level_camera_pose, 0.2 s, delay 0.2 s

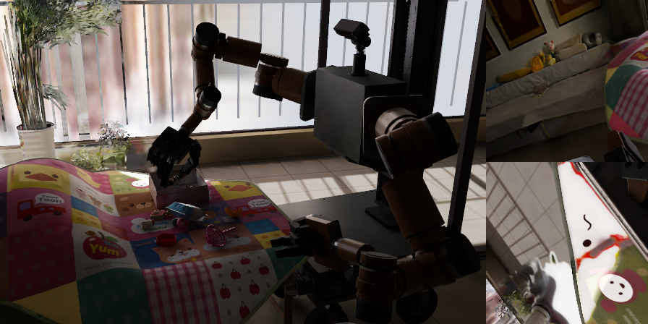R -277 791 1981, -3 94 33, 89 -13 44, 41, tips -91 -73 149, -114 -135 145, -70 -129 147, -37 -90 43, -19 -109 34. L 103 743 1212, -85 40 -33, -47 -31 83, 151, tips -95 46 167, -184 208 114, -159 232 111, -37 91 42, -19 109 34. Camera 843, 0 34 94, 100 0 0
R431698745497594533589487544041t500500500i500500500m500500500r500500500l500500500 L526686553415540467453469583151t500500500i500500500m500500500r500500500l500500500

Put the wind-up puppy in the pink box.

R431700745497594533589487544075t498502502i492488505m482474506 Lr500500499
